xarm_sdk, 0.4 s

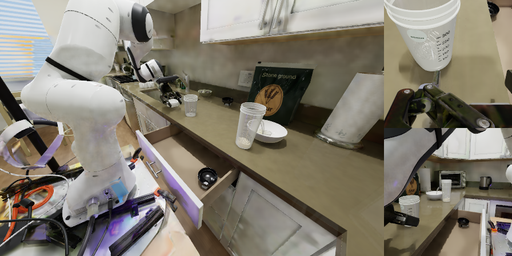R 465 265 567, 4 -81 -58, -100 -4 -2, 84. Camera 35 -418 855, 55 66 -51, 77 -64 0
arm.set_servo_cartesian([465.3, 264.7, 567.5, -178.0, -54.5, -89.4])
arm.set_gripper_position(813)

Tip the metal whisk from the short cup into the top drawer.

arm.set_servo_cartesian([509.1, 269.8, 577.6, -179.0, -61.8, -86.9])
arm.set_gripper_position(817)
